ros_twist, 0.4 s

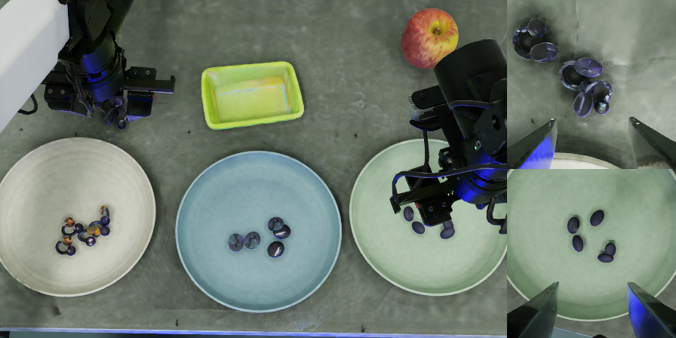R 264 -211 109, -1 0 -100, 32 -95 0, 45. L 389 185 43, -3 1 -100, -4 -100 -1, 47. Camera 26 6 866, 34 0 -94, 3 -100 1

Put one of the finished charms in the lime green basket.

right_twist: {linear: {x: 0.000, y: 0.000, z: 0.000}, angular: {x: 0.00, y: 0.00, z: 0.00}}
right_gripper: {position: 0.044}
left_twist: {linear: {x: -0.005, y: -0.001, z: -0.061}, angular: {x: -0.01, y: 0.01, z: -0.01}}
left_gripper: {position: 0.029}
